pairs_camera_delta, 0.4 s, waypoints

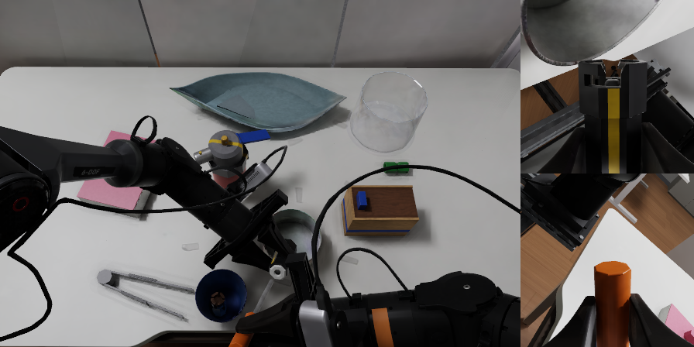R -10 176 448, -93 19 30, -25 -95 -18, 18. L 28 129 618, 73 64 23, 68 -64 -36, 28. Camera 706, 0 -48 -88

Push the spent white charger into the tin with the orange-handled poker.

R: position x=+0 y=-1 z=+1 rotation rx=-0.2 ry=+0.6 rz=+0.1 grip=-15 | L: position x=+1 y=+1 z=-6 rotation rx=-1.0 ry=+1.2 rz=-0.1 grip=-10
